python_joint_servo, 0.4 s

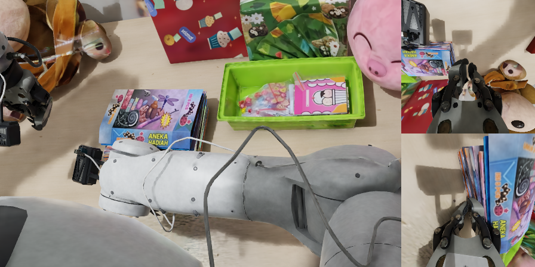R joints -28 -87 -5 -80 -65 9 60, 412 144 10, 53 31 -79, 85 -19 50, 0. L joints -25 -35 31 -95 157 -33 66, 424 308 158, -2 0 -100, 0 100 0, 0. Camera 4 -212 741, 53 28 -80, 16 -96 -24
right.servo_j([-0.495, -1.525, -0.080, -1.393, -1.135, 0.165, 1.055])
right.gripper.move(0.000)
left.servo_j([-0.431, -0.619, 0.546, -1.652, 2.732, -0.568, 1.151])
left.gripper.move(0.000)

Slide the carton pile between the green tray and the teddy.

right.servo_j([-0.475, -1.539, -0.057, -1.317, -1.105, 0.103, 1.007])
right.gripper.move(0.001)
left.servo_j([-0.480, -0.617, 0.606, -1.665, 2.703, -0.550, 1.121])
